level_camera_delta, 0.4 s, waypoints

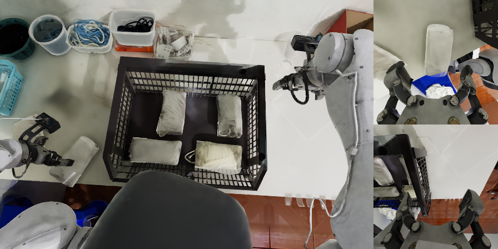R 323 646 307, 1 98 18, 99 0 -10, 120. L -438 803 142, 24 95 18, 86 -12 -50, 120. Camera 923, 0 96 29, 100 0 0

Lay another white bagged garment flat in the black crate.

R500500500500500500501 L517586490500509500501
